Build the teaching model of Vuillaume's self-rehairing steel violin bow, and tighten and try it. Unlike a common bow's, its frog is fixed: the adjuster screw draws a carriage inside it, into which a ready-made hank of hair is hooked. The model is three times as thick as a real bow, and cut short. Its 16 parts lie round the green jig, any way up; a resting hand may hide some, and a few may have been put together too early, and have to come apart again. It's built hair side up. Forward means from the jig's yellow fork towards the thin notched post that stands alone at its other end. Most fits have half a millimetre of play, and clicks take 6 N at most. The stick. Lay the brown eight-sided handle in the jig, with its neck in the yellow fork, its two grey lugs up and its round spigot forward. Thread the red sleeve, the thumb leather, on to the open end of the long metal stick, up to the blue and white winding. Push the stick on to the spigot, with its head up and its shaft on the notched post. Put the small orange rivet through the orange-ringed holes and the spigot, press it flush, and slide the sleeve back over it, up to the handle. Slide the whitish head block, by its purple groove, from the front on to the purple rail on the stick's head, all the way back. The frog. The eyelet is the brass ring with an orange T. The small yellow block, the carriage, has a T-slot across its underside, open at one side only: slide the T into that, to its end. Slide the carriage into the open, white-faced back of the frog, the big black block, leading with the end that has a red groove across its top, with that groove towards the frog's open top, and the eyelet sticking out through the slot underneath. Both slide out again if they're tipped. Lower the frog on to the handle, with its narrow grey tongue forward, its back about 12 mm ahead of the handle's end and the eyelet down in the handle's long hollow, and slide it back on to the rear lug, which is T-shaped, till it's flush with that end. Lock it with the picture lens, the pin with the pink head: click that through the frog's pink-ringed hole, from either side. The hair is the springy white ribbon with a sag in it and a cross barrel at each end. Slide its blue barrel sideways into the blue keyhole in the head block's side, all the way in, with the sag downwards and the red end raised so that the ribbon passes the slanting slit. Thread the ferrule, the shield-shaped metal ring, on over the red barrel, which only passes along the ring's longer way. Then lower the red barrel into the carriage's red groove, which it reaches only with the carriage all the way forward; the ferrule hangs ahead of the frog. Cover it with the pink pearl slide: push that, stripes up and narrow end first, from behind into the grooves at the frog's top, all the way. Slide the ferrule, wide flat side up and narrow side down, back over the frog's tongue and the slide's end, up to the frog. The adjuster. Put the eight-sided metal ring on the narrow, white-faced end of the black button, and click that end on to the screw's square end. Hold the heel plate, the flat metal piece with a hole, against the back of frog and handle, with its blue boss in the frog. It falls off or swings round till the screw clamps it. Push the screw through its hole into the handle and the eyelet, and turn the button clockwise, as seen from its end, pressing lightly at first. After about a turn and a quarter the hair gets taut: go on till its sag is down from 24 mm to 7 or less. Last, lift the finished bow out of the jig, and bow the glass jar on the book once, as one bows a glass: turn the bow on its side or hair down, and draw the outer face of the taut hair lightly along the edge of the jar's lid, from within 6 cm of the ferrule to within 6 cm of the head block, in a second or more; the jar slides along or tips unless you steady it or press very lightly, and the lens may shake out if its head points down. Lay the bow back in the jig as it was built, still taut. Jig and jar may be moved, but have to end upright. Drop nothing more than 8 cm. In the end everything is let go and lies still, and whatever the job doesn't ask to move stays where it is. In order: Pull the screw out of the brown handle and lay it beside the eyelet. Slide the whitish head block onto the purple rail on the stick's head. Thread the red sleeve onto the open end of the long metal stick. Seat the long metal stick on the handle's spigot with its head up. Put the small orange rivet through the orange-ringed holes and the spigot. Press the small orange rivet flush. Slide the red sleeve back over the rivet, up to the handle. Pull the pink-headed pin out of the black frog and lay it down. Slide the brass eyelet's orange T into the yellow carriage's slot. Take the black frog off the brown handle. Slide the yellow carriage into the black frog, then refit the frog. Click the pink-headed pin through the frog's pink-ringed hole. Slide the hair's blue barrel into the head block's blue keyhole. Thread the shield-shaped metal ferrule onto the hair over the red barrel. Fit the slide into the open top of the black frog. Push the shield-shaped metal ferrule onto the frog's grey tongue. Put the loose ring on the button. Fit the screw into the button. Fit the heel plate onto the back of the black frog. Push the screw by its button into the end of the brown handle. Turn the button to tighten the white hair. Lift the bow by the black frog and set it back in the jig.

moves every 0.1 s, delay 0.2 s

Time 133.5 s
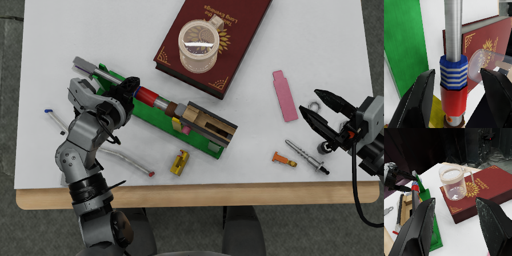C579 R548676296427515566568524569040e577662220 L471711311531570564534429562045e463688241

L498502499
L498502499
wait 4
L501500500
L502500500
hold
L503500501
L503499501
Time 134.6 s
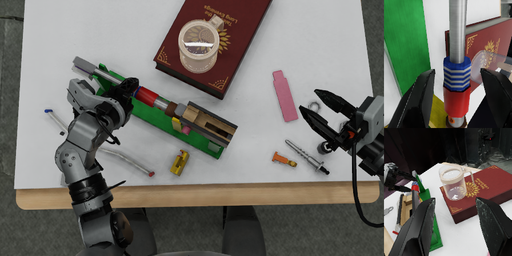C579 R548676296427515566568524569040e577662220 L471712310530571563534430562045e463688241

L503499501
L503499500
L503499500
L503499501
L503499500
L503499500
L503499501
L503499501
L503499501
L503499501
L503499501
L503499500
L502499500
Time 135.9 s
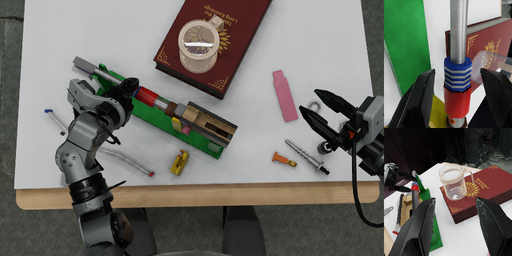C579 R548676296427515566568524569040e577662220 L471712311530571563534430563045e463688241

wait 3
L501499500
L502499500
L502499500
hold
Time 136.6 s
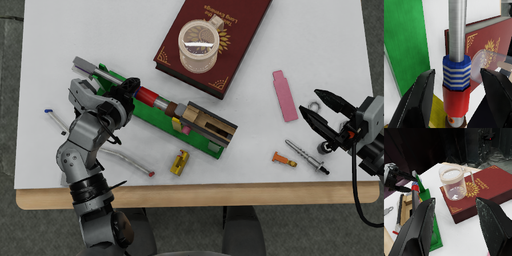C579 R548676296427515566568524569040e577662220 L471712311531571563534430562045e463688241

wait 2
L501500500
Re500500500 Le498500499
L501500500
hold
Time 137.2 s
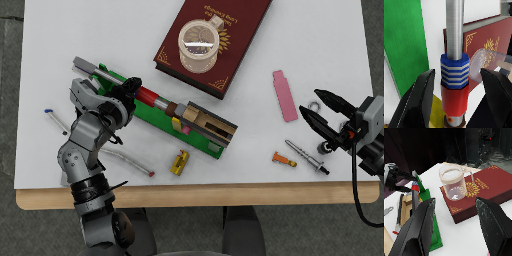C579 R548676296427515566568524569040e577662220 L472712311531571563534430562045e464688240

hold
hold
hold
hold
